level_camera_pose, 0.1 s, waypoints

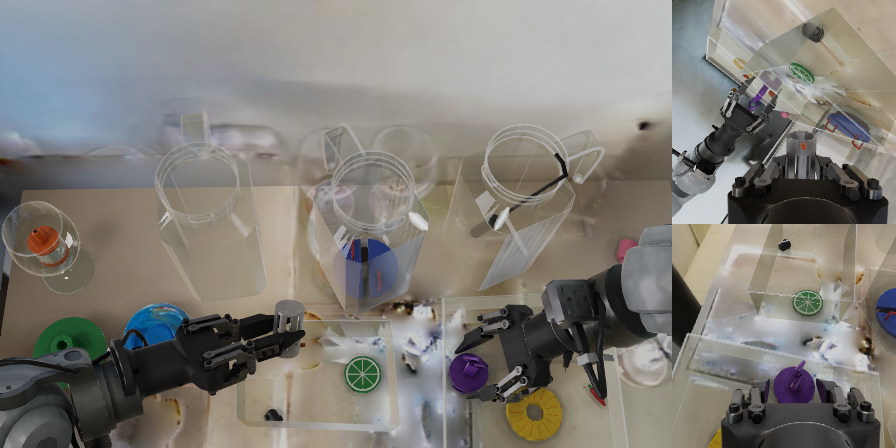R 155 941 219, -49 86 -9, -19 0 98, 56. L -51 851 247, 89 26 36, -45 56 70, 31. Camera 962, 0 92 40, 100 0 0
R539735305451586491481500598056 L487713312589526536455556570031

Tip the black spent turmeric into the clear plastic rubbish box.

R539735305450586491481499598060 L488713311590526536456555571018
